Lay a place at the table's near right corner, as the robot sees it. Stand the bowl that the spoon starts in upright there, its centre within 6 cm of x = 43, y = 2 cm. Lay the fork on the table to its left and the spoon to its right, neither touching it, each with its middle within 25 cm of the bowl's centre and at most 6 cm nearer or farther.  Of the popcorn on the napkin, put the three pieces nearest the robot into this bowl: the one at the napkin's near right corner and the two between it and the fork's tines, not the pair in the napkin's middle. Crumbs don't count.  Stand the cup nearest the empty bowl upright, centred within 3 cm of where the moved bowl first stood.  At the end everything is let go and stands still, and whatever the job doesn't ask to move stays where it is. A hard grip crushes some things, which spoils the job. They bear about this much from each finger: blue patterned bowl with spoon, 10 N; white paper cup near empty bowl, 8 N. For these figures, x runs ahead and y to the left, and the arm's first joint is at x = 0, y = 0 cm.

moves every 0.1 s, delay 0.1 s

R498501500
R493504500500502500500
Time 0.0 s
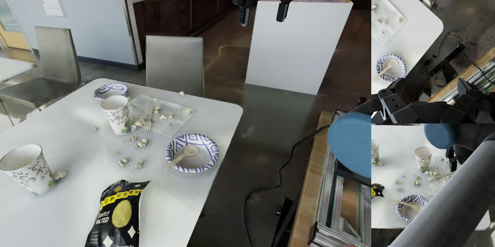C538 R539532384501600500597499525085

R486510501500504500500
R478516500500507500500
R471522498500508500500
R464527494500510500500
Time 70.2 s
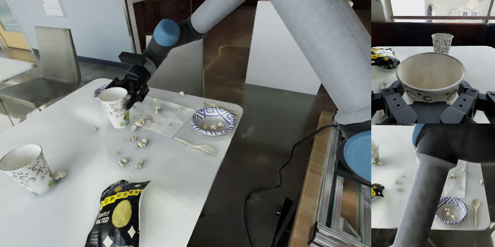C538 R436587388456531416411500546080

R560499474
R569500466
R574500459
R575501453
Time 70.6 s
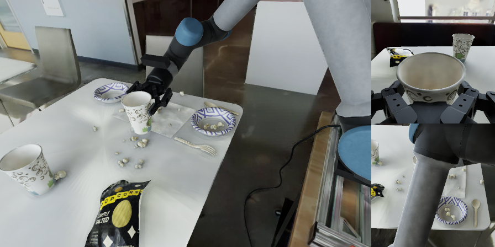C538 R458587377456531415411500546080

R572502450
R566503450
R556503454
R543502463
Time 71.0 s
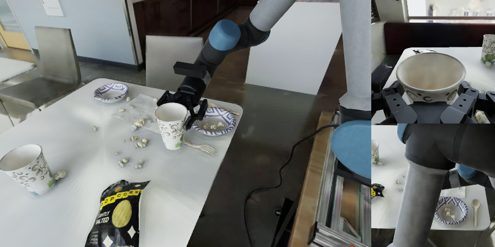C538 R483587359456531415411500546080

R527502476
R512501490
R504501497
hold
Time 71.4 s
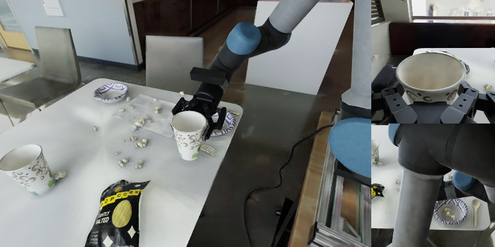C538 R492587351456531416411500546080

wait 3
R500507500
R500513500
R500517500
R501517500
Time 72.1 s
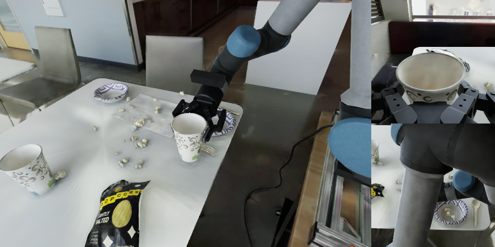C538 R492590351456531416411500546080

R501512500
R501511499
R500510499
R500511499
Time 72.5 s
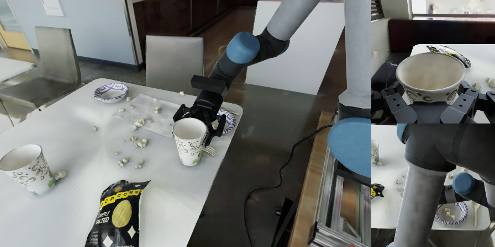C538 R493594352456531416411500546080

R500509499
R500507499499500499505
R500506499499500499505
R502504501499500500505
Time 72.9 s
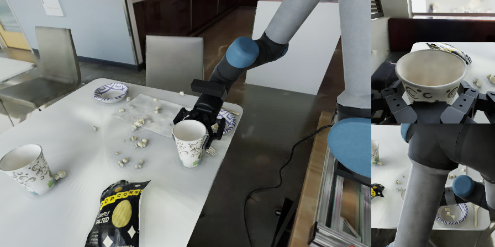C538 R493597352456531416411500546082

R503502503
R505501508
R506502512
R507502515
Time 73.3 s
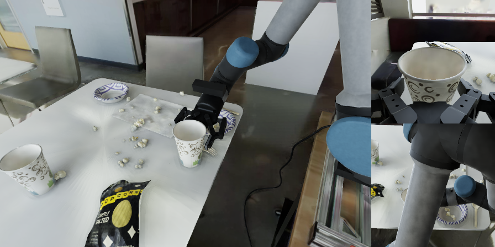C538 R494597353456531416411500546085

R506501512
R506498511
R506495512
R507493514
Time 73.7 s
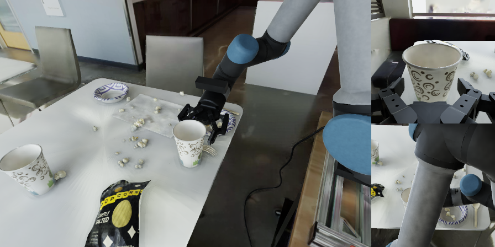C538 R496597358456531416411500546085

R506493514
R506493512
R504495509
R503492507
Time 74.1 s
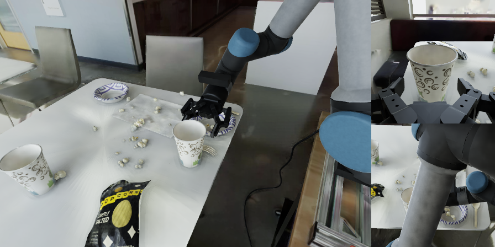C538 R498594362456530415411500546085

R502489507
R503485508
R504485509
R504485508
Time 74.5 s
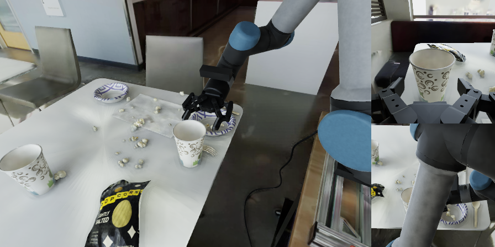C538 R500590364456530415411500546085

R503485508
R503485508
R503487508
R502492505
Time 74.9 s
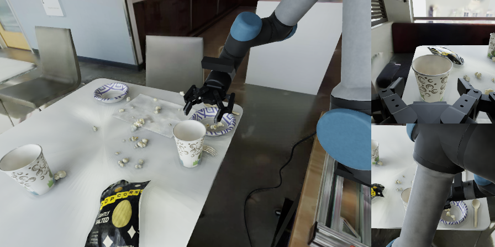C538 R501585367456530415411500546085

R500497503
hold
hold
hold
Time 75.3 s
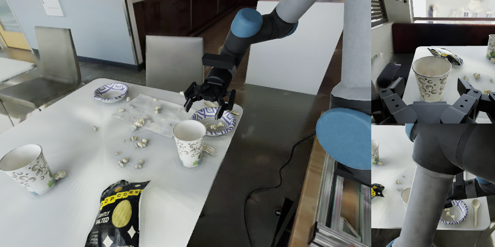C538 R501584368456531415411500546085

hold
hold
hold
hold
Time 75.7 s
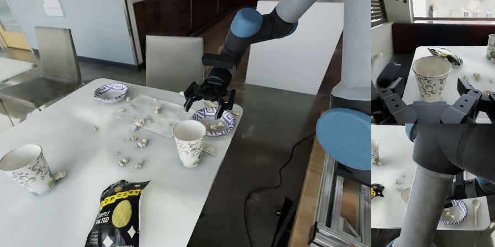C538 R501584368456531416411500546085

hold
hold
hold
hold
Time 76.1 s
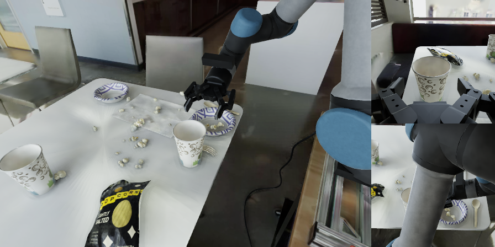C538 R501584368456531415411500546085

hold
hold
hold
